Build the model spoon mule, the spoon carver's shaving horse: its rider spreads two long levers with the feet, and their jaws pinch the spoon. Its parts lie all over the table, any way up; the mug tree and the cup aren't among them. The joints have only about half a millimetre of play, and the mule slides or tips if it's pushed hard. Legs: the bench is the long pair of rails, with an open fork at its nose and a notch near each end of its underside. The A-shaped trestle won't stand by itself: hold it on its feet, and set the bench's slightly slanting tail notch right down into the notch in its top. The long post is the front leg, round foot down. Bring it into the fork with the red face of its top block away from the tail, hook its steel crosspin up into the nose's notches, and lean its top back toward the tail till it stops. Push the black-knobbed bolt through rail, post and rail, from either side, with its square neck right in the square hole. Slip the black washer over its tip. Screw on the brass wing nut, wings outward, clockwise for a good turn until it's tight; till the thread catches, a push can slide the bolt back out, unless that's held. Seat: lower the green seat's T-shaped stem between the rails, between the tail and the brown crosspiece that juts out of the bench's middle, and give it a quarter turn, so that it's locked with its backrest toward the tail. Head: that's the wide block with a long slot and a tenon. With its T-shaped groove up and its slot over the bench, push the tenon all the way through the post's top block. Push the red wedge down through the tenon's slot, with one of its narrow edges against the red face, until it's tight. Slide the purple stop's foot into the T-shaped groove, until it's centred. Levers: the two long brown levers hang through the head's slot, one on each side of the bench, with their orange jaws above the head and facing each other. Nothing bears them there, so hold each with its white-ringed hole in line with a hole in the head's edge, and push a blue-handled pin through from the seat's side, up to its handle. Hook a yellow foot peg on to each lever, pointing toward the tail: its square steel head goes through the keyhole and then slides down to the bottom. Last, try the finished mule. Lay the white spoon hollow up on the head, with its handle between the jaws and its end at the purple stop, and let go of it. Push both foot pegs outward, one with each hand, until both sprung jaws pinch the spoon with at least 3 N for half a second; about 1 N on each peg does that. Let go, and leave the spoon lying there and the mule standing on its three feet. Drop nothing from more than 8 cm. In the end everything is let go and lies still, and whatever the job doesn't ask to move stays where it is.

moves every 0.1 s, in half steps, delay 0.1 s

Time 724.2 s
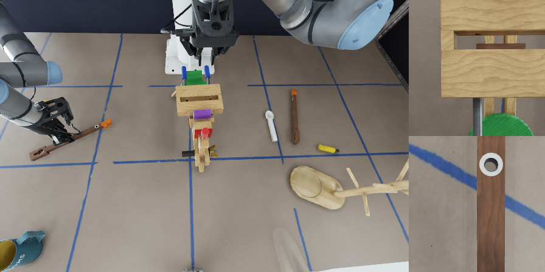C565 R377664319501600501553501415018 L509590350500600510401501490032

L516498499
L508500500
L504500499
hold
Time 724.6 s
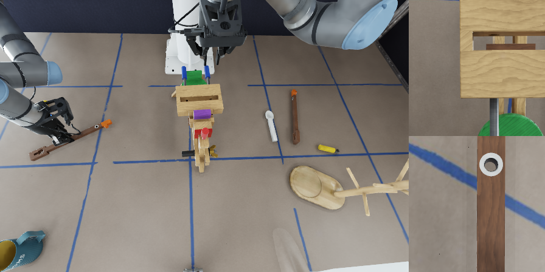C565 R377665319501600501553501415018 L512590350500600510401501490032

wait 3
R504498501498500501490
R512494498496504499490
R525488495493508498490
R541478492489514497490
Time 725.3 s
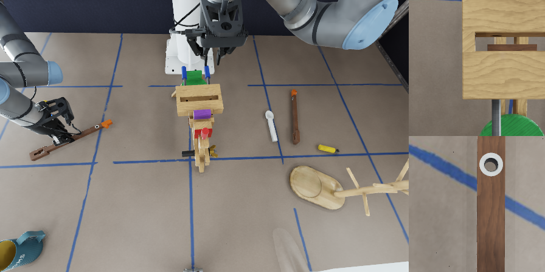C565 R378664318501600501553500415018 L513590350500599510401501489032

R559470489484520494490
R580458487481524491490
R598448485475530487490
R614436485472536483490
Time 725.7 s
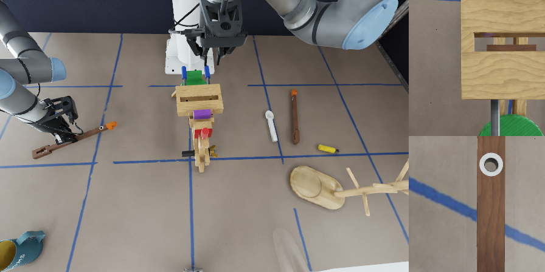C565 R384661317502600495546494412018 L512590350500600510401501489032

R630424486470542478490
R643410489469546472490
R653396494468550464490
R660382498468554457490
